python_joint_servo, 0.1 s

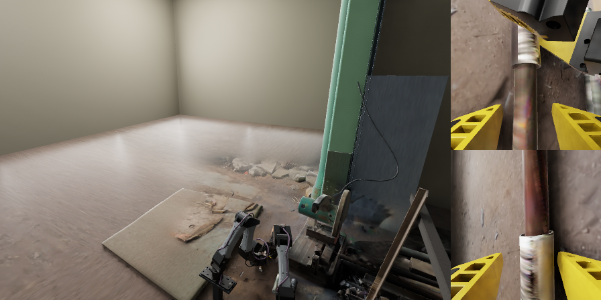R joints 29 148 90 3 -20 27, 460 115 33, 31 55 -77, 22 -83 -51, 56. L joints -16 132 32 55 0 -37, 363 99 30, 67 -18 -72, 20 -89 41, 51. Camera -830 -450 1262, 77 55 -31, 58 -81 0
right.servo_j([0.503, 2.582, 1.571, 0.047, -0.344, 0.477])
right.gripper.move(0.056)
left.servo_j([-0.274, 2.312, 0.551, 0.955, -0.005, -0.638])
left.gripper.move(0.051)

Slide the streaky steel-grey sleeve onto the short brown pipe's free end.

right.servo_j([0.501, 2.588, 1.579, 0.014, -0.350, 0.479])
right.gripper.move(0.057)
left.servo_j([-0.274, 2.303, 0.548, 0.946, -0.001, -0.638])
left.gripper.move(0.053)
